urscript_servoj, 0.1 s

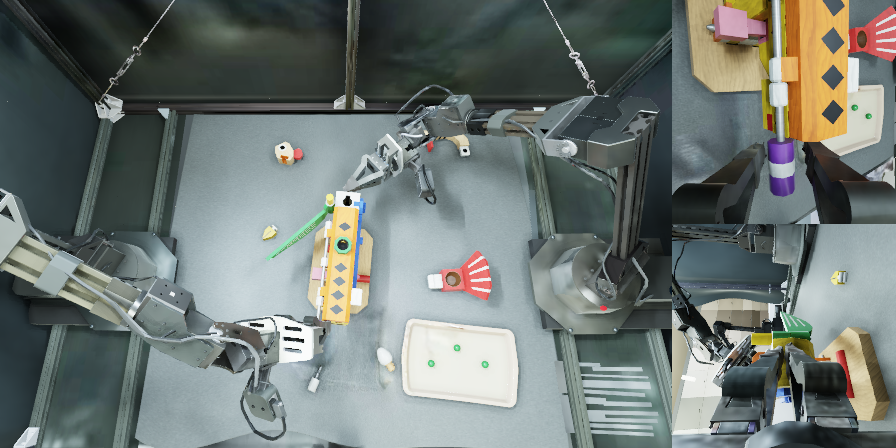R joints -46 35 10 90 81 133, 167 10 124, -64 76 -12, 10 -7 -99, 0. L joints -26 -2 31 39 37 40, -99 63 138, 13 -58 -80, -10 -81 57, 27. Camera -146 29 828, 32 1 -95, 1 -100 0
servoj([-0.7958, 0.6157, 0.1772, 1.5670, 1.4147, 2.3268]) # right
rq_move(255) # right
servoj([-0.4596, -0.0339, 0.5384, 0.6750, 0.6515, 0.7057]) # left
rq_move(141) # left

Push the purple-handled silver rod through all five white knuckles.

servoj([-0.4781, -0.0374, 0.5418, 0.6660, 0.6516, 0.6930]) # left
rq_move(136) # left
